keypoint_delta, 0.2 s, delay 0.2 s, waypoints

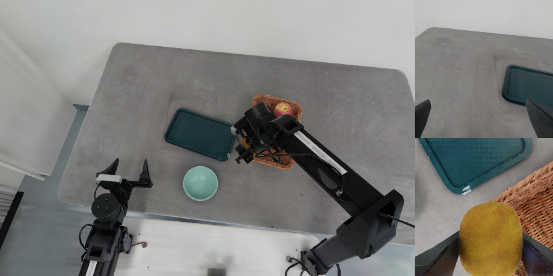R 154 713 282, -12 97 19, 76 -3 65, 53. L -235 712 229, 8 22 97, 99 -9 -6, 91. Camera 839, 2 91 41, 100 -2 0

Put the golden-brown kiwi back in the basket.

R546500528516500520500500488 L500500500
